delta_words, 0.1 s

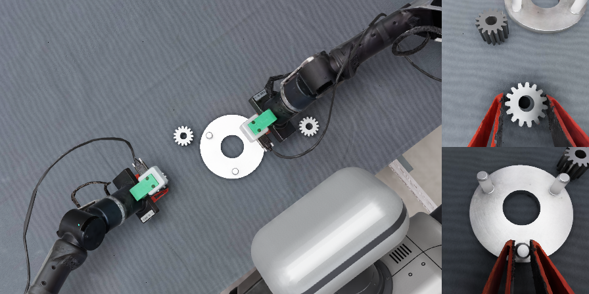R 73 1318 115, -52 76 -38, -60 -1 80, 14. L -134 1321 5, 51 77 38, 60 -1 -80, 42. Camera 1344, 0 100 6, 100 0 0

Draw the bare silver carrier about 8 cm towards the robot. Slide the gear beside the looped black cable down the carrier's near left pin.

R right 4 down 1 near 3 tipaway 0 close 14 L right 1 up 18 away 3 tipaway 1 close 14
